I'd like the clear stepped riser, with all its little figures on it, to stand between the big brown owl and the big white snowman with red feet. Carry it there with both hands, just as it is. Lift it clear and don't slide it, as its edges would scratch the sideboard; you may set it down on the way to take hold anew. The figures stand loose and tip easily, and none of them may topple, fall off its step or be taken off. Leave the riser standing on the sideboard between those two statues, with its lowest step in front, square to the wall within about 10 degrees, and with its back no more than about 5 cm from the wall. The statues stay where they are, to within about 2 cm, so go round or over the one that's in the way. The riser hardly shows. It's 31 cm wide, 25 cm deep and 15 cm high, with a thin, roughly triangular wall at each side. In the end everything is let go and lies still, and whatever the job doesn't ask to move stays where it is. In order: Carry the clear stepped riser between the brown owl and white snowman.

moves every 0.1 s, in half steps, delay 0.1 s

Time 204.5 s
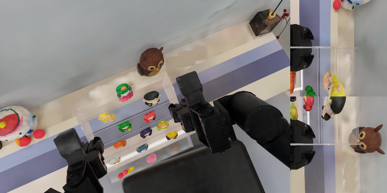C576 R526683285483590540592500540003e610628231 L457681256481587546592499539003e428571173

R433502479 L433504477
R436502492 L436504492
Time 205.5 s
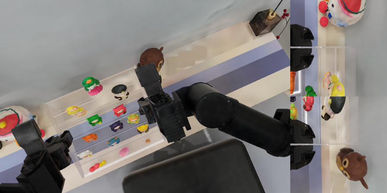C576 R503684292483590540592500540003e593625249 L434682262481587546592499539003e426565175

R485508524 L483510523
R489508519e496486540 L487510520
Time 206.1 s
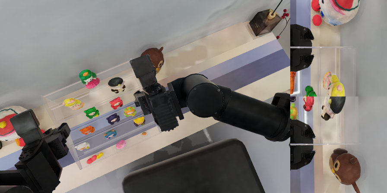C576 R500686297483590540592500540003e592623257 L431684267481587546592499540003e427571176

R497510503e504490526 L494510504
R497508501e507490529 L495508502
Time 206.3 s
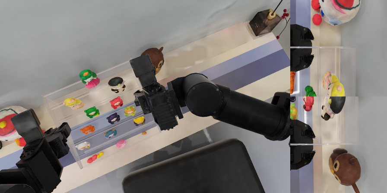C576 R500687298483590539592500540003e592622259 L431685268481587546592499540003e427573176

R497506503 L497506501
R498506499 L496506498
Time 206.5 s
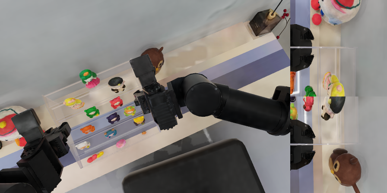C576 R500688298483590540592500540003e592621261 L431686268481587546592499540003e428573177

R499508497 L496506498
R499506497e505492519 L496506498
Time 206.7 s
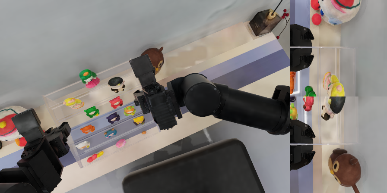C576 R499688298483590540592500540003e592621262 L431686268481587546592499540003e428574177

R499506497e505490524 L496506498
R500504500 L498506499
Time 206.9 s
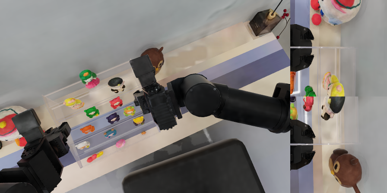C576 R499689298483590540592500540003e593620263 L431687268481587546591499540003e428574177

R499506497 L499504497
R499506497 L499504497
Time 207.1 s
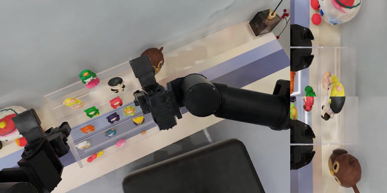C576 R499689298483590540592500540003e593620264 L431687268481587546591499540003e428574177

R501506498 L499504497
R501506498e504492515 L499504497
R502506496e503492514
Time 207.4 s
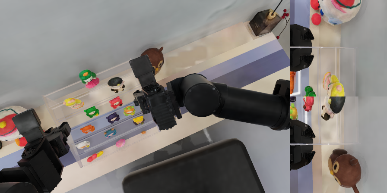C576 R499689298483590540592500540003e593620265 L431687268481587546591499540003e428575177

R501506498
R502506496
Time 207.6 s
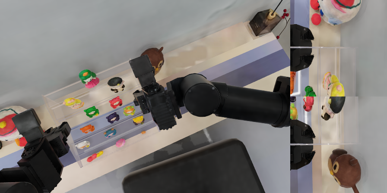C576 R499689298482590540592500540003e593619266 L431687269481587546591499540003e428575177

R502506496
R502506496
R502506496
R502506496
R502506496
R502506496
R502506496500500500518 L501500498500500500518
R502506496500500500518 L501500498500500500518
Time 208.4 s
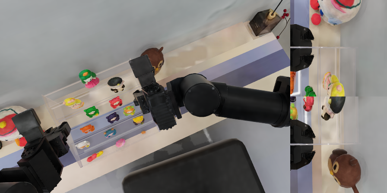C576 R499689299482590540592500540004e593619266 L431687269481587546592499540004e428575177

R502506495498498499515 L499502497499500502515
R499502493498498499507 L499502497499500502506
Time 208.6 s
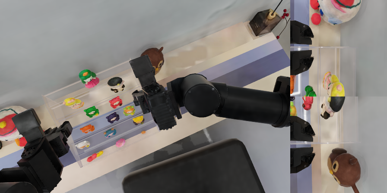C576 R499689299483590541592500540015e593619266 L431687269481587546592499540016e428575177

R500502496
hold
